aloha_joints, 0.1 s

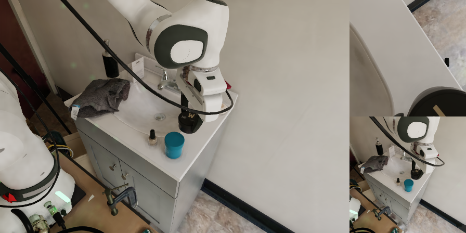R joints -21 -9 -13 -144 -5 136 51, 370 -252 127, -1 0 -100, -58 -82 1, 72. Camera -31 -419 548, 63 35 -69, 54 -84 7
[-0.363, -0.151, -0.233, -2.522, -0.081, 2.379, 0.886, 0.90]

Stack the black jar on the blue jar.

[-0.386, -0.286, -0.237, -2.654, -0.117, 2.390, 0.897, 0.39]
